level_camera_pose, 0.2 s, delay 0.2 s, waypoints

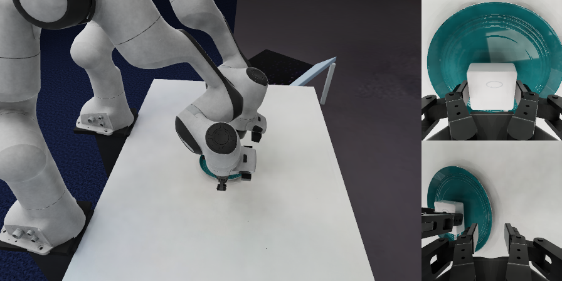R 41 718 679, 5 87 50, -8 50 -86, 34. L 50 749 802, -25 97 5, -11 2 -99, 54. Camera 792, 0 65 76, 100 0 0
R510679420505587550492550414034 L513687450475597505489502401054

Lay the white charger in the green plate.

R510679420505587550491550414034 L514686450475597503490500400014
